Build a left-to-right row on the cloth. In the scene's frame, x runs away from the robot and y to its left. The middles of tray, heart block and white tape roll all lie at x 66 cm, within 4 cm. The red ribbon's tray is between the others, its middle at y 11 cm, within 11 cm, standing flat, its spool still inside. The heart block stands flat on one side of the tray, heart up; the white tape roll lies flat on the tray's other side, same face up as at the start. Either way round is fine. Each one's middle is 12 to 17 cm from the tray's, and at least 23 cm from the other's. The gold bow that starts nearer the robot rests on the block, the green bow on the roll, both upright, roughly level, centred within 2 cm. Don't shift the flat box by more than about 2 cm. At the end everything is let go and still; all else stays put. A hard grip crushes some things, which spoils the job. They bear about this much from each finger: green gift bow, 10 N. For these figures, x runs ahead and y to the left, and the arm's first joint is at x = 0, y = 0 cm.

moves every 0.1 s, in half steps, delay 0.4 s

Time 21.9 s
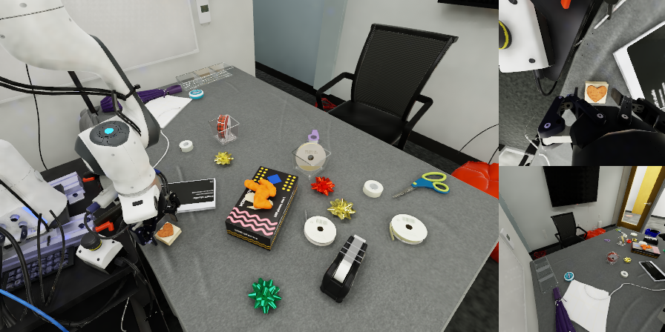C543 R432651346500600499549501587081e388487364

hold
hold
hold
hold
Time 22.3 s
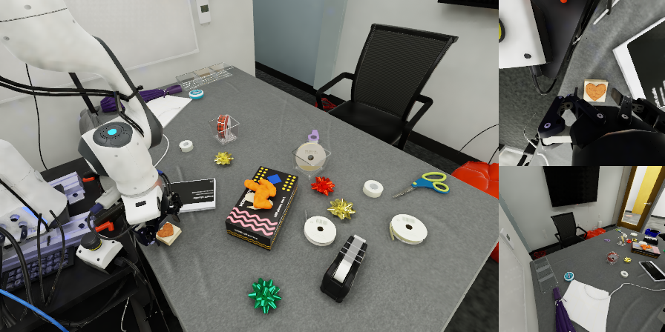C543 R433652346500600499549500587081e389487364

hold
R500496500502500499460
R500496500502500499460
R500496500500500500460
R500496500500500500460
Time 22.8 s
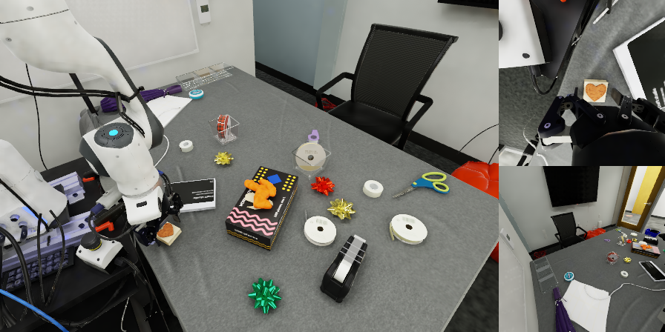C543 R433652346500600499549501587081e389488364

R501496502500500500460
R501496502500500500460
R501474502500498500460
R501452502500498500460
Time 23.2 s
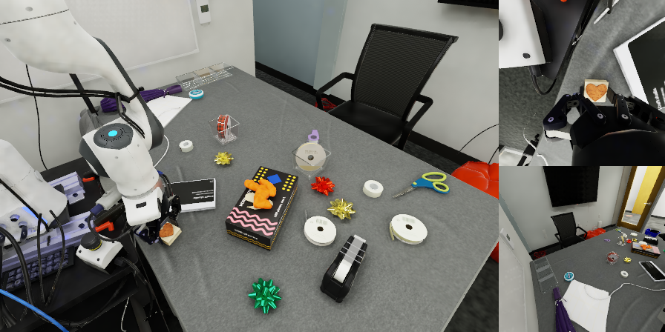C543 R433652345500600500549500587051e389488363

R499414520501492502490
R493382539503490501490
R488368575504486500490
R481370608507484502490
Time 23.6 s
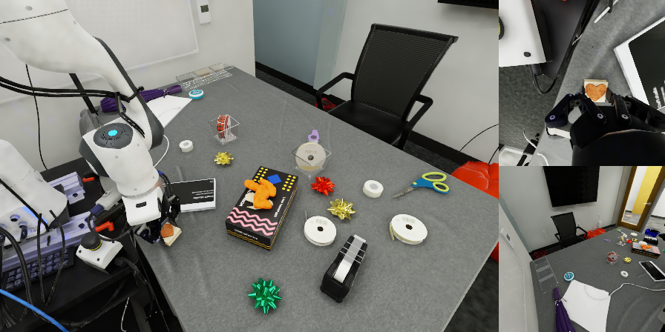C543 R434651344500600499548501588051e386486364

R475398621509484501490
R476424616507486502490
R478444605505488502490
R480466570503492503490
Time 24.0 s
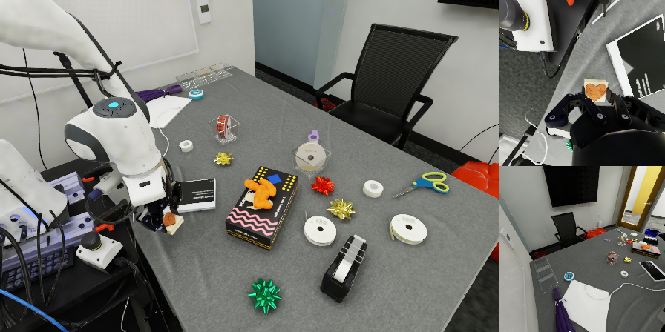C543 R438637348500600496541503591051e375480365

R483476568501490502490
R487482573499488503490
R490482587499486503490
R490486570500490504490
